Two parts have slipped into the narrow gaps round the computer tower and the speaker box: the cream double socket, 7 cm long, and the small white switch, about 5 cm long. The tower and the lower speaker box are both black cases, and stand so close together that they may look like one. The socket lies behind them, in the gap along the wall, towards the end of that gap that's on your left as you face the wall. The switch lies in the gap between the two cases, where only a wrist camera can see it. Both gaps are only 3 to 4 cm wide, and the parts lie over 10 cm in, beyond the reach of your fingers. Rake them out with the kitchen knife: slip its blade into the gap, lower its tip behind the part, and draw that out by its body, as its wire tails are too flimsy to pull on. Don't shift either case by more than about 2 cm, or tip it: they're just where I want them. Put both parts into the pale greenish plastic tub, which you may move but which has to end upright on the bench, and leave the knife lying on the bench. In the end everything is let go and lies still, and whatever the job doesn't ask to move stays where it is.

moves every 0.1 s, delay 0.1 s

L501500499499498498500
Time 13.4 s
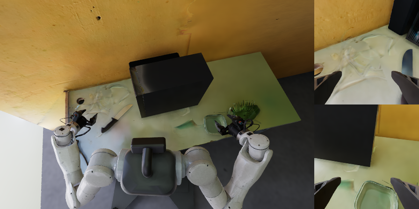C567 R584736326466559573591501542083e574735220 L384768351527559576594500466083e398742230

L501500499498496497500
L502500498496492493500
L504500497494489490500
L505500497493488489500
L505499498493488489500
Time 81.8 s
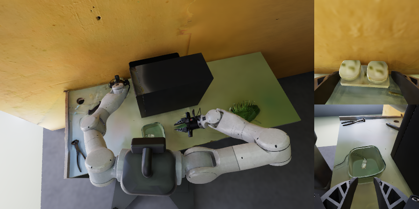C567 R520760320418557496495500600028e603666275 L418799429482565574597500524082e407729312

L499500501501500501460
L500501500500500500460
L500500500500500500460
L500500500500500500460
L501496496500501500490
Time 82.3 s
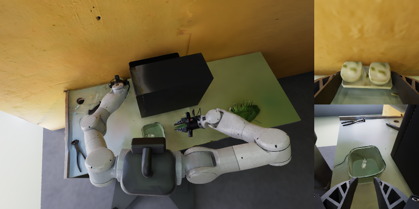C567 R520760320418557496495500600028e603666275 L418799430481564574597500524071e407729312

L502491492
L503481483499503500490
L507472477498505499490
L509467476498505499490
L511467475499505499490e476498481
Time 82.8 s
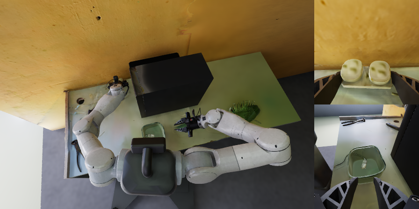C567 R520760320418557496495500600028e603666275 L419790422484566573598501520071e398727307

L508476481500504499490e484501485
L506485488
L502493494
L500497498
hold
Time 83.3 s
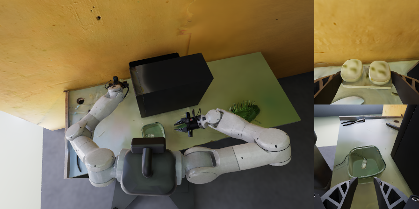C567 R520760320418557496495500600028e603666275 L422781415488566574599500516071e391726301

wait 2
L499499492499503501490
L500499484498505501490
L503499474498508500490
L506499467499510500490
L505500465499510501490
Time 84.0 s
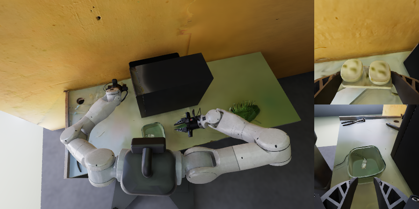C567 R520760320418557496495500600028e603666275 L422781407494568573600501507071e385724296

L507500465498511500490
L506499465498511500490
L504499464498511501490e482489474
L505500475499508500490e489494482
L504499475499507500490
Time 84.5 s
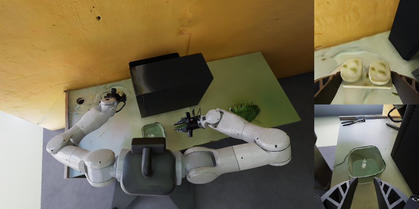C567 R520760320418557496495500600028e603666275 L424781390507570571599502489071e375717283

L504498469499509500490
L504499464498511501490
L504500475498508500490
L504499475499507500490
L504499468499509501490
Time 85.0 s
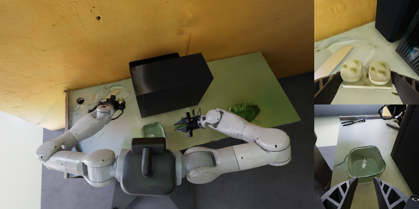C567 R520760320418557496495500600028e603666275 L426780376517572567597502474071e370709274

L504500463498511501490
L504500475498507500490
L503500475498507500490
L505499468498510500490
L503500463498510501490
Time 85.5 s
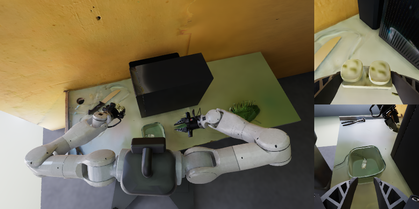C567 R520760320418557496495500600028e603666275 L428780360527574562591502459071e366699266

L503500475499507500490
L504500475498508500490
L506499469498510500490
L507499464498511500490
L514499466498514501490
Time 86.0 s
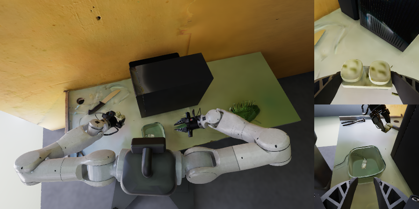C567 R520760320418557496495500600028e603666275 L431779345536576554583501444071e366688259

L520498469498516501490
L516498479499511500490e501490501
L518497483499511501490e501495504
L526496481499516502490
L522497486500512500490
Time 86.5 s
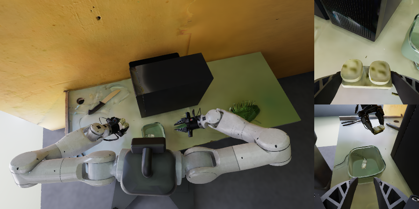C567 R520760320418557496495500600028e603666275 L440778332546578542566501425071e366682258

L521497486500511500490
L526496481499515501490
L522496486499512500490
L521496487500512500490
L526496483500515501490
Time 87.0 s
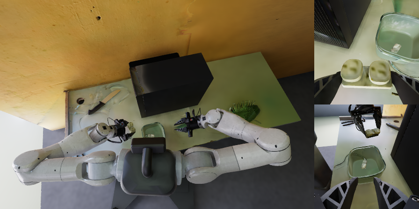C567 R520760320418557496495500600028e603666275 L452777324554579529547501412071e366687260

L521496487500511501490
L522496488500511501490
L528496485499515501490
L524495488499511500490
L524497496500509501490
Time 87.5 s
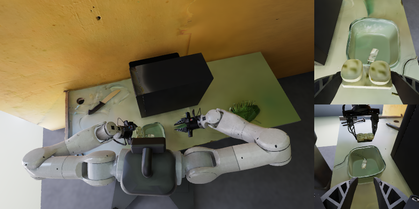C567 R520760320418557496495500600028e603666275 L464775317557581514524500403071e367699265

L531499497500511502490
L533498499501510501490
L532500501500509501490
L534501502500509501490
L535501504500508502490
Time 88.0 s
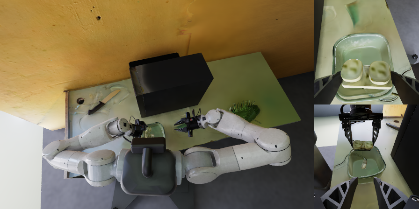C567 R520760320418557496495500600028e603666275 L480775316556583504506501400071e374718278

L523501503500505502490
L521509503500505501490
L525518502500507502490
L521515502500506502490
L510521502
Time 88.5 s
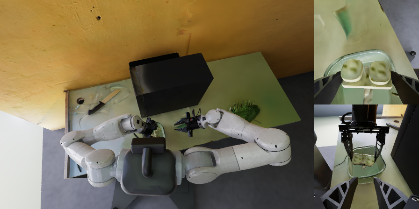C567 R520760320418557496495500600028e603666275 L494779317554584497494501400071e385728291

L504531502
L503528499
L501524499
L501524500
L500519499
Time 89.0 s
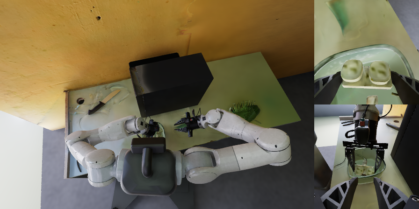C567 R520760320418557496495500600028e603666275 L496792318553585497493501400071e389732292

L500512500
L500505500500501500514
L500502499500501500513
L501500500500500500510
hold
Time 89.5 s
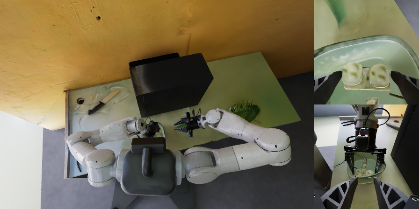C567 R520760320418557496495500600028e603666275 L496796318553585497493501400081e389733292

hold
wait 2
L499489500
L497478500
L494461502
L491450502500501499500
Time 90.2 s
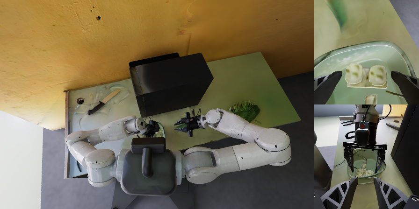C567 R520760320418557496495500600028e603666275 L495790318552585496493500400082e387730292

L483448503500501495500
L475452503500500492500
L477465503500500493500
L483475502501500495500
L491488501
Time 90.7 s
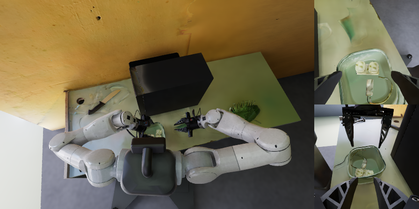C567 R520760320418557496495500600028e603666275 L486768319560580496493500400082e377719287

L497497499
L500500498
hold
hold
hold
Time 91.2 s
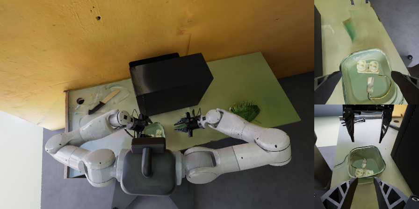C567 R520760320418557496495500600028e603666275 L484766319561579496493501400082e375716284

hold
hold
hold
hold
hold
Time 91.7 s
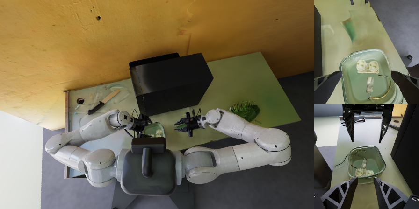C567 R520760320418557496495500600028e603666275 L484766319561579496493501400082e375716284

hold
hold
hold
hold
hold
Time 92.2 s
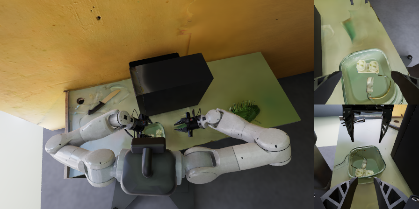C567 R520760320418557496495500600028e603666275 L484766319561579496493501400082e375716284

done
